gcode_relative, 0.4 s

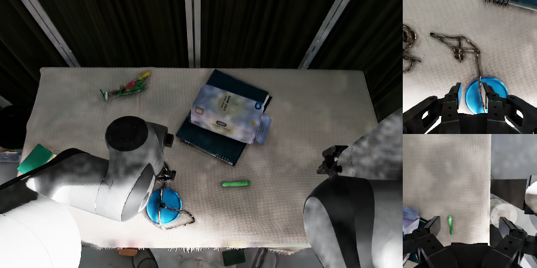R 319 -244 296, -3 -3 -100, -100 -3 3, 85. L 374 140 100, 1 1 -100, -17 -99 -1, 31. Camera 202 7 857, 38 1 -93, 7 -100 1

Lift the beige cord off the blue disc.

T2 G91 G1 X2.7 Y-6.0 Z-21.3 A0.3 B0.2 C4.1 S30.6
